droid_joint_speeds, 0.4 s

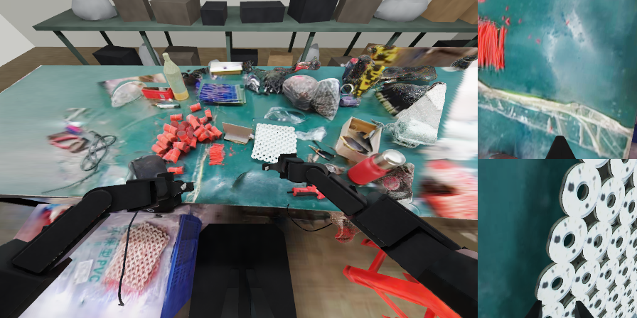R joints -14 30 41 -97 22 38 50, 519 -176 51, 62 1 -78, 78 3 62, 18. L joints -9 -47 -16 119 8 -46 -40, 382 212 124, 41 -39 -82, -91 -13 -40, 0. Torso joints 40. Base. Camera 220 23 598, 50 0 -86, 0 -100 0

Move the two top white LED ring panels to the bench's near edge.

[0.22, 0.03, 0.10, 0.01, 0.45, -0.48, -0.26, 0.74, 0.00, 0.00, 0.00, 0.00, 0.00, 0.00, 0.00, 1.00, 0.000, 0.000, 0.000, 0.000]
